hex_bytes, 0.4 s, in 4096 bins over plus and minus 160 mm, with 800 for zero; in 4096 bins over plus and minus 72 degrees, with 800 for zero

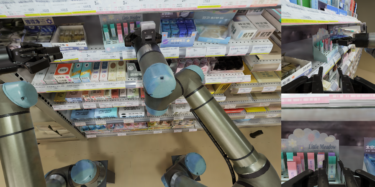R -5 314 507, -16 14 98, 99 0 16, 25. L -281 307 371, 81 26 53, 55 -1 -83, 30. Camera 1625, -1 83 56, 100 1 0

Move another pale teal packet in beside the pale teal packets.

8097FF84A803802808FE9800800800800800800A82
